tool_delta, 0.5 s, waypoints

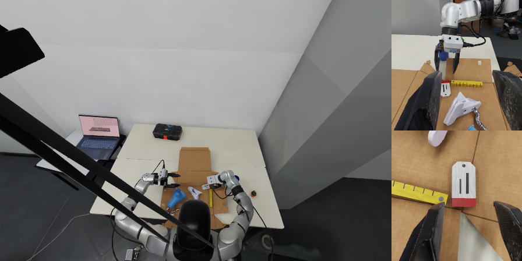R 107 965 429, -50 86 8, -21 -21 96, 48. L -96 801 374, 99 13 2, 2 0 -100, 49. Camera 1034, 0 72 69, 100 0 0

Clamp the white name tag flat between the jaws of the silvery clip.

R496499557502489504499 L500500500500500500501
